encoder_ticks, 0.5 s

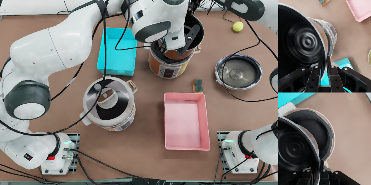R joints 30 20 -3 -76 1 97 -28, 595 -219 388, 1 1 -100, 82 -58 0, 12. L joints -34 29 -33 -72 24 108 57, 419 -98 385, 21 -13 -97, -80 55 -24, 12. Camera -35 32 1047, 33 1 -94, -1 -100 -2
2389,2278,2014,1189,2055,3147,1730,12,1658,2379,1676,1232,2321,3279,2697,12

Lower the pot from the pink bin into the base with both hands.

2366,2436,2012,1461,2060,3018,1720,0,1664,2432,1687,1349,2319,3236,2765,0
